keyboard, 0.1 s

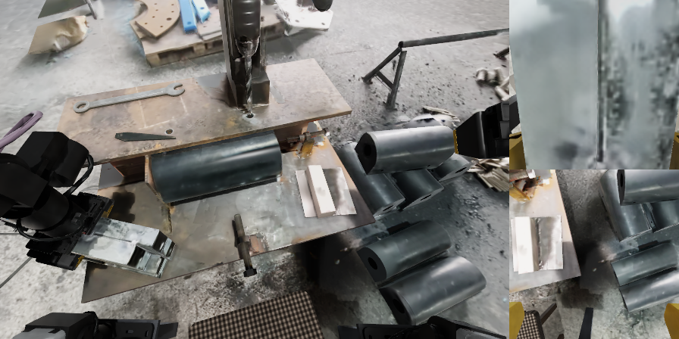R 353 251 209, -2 89 46, 100 1 1, 94. L -337 437 132, -20 98 4, 20 0 98, 75. Camera 551, -1 84 55, 100 1 0

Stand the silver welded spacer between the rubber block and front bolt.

L> f1 s1 z18
